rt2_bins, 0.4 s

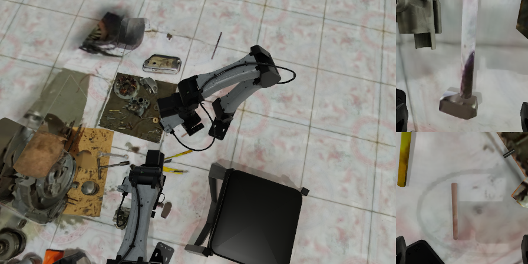R 124 -208 101, 5 10 -99, 87 -49 0, 97. L 115 100 113, 9 23 -97, 19 -96 -21, 97. Camera -60 79 1076, 12 -27 -96, -91 -41 0

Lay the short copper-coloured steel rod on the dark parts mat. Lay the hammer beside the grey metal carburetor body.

1 128 128 128 128 128 128 0 128 128 128 128 128 128 0
